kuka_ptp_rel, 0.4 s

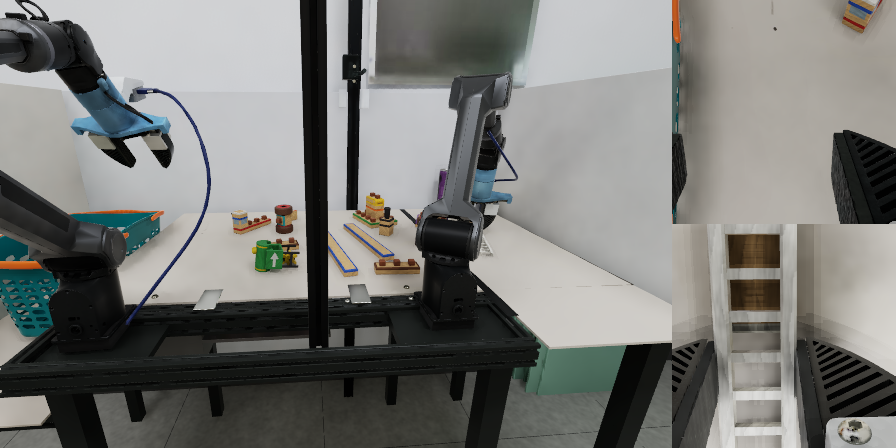R joints -37 116 -81 9 45 -26, 375 -531 22, 26 -7 -96, -27 -96 0, 31. L joints 3 41 -49 -9 61 12, 218 272 235, 66 -7 -75, -9 -100 1, 59. Camera -494 -54 318, 95 -8 -31, -9 -100 0

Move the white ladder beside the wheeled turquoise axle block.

R: PTP_REL {A1 -0.06, A2 0.11, A3 -0.02, A4 0.01, A5 -0.03, A6 -0.10}
R: GRIP(59.5)
L: GRIP(60.3)
